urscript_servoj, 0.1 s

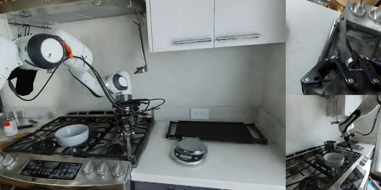R joints 8 40 -1 -86 -15 107 -33, 620 12 115, -29 -30 -91, -72 70 0, 34. Camera 5 -628 545, 74 63 -23, 63 -77 -8
servoj([0.1325, 0.6996, -0.0156, -1.5079, -0.2563, 1.8719, -0.5737])
rq_move(157)

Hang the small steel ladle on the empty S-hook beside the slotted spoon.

servoj([0.1323, 0.7112, -0.0170, -1.5086, -0.2571, 1.8839, -0.5723])
rq_move(158)
